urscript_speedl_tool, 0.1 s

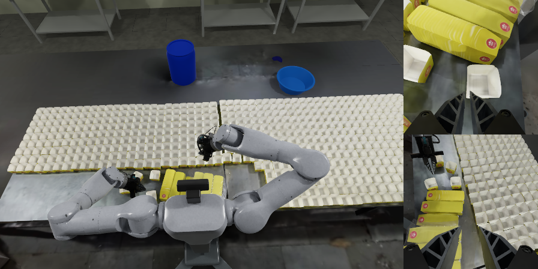R -30 933 515, -52 83 21, 22 -11 97, 22. L -371 1224 414, 54 84 3, 21 -10 -97, 6. Camera 1304, -2 84 55, 100 2 0

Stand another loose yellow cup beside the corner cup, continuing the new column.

speedl(in_tool([0.000, 0.000, 0.000, 0.00, 0.00, 0.00]), a=5) # right
rq_move(187) # right
speedl(in_tool([0.011, -0.009, 0.060, 0.03, -0.01, 0.00]), a=5) # left
rq_move(187) # left
